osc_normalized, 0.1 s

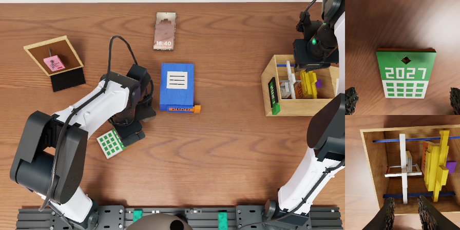R 387 -332 187, 2 0 -100, 1 -100 0, 25. L 252 167 62, -9 17 -98, -85 -52 -1, 92. Camera 3 20 883, 34 0 -94, 0 -100 0

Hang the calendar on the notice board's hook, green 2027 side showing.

[0.000, 0.000, 0.000, 0.000, 0.000, 0.000, 0.47, 0.009, 0.002, -0.004, -0.002, -0.006, 0.001, -1.00]
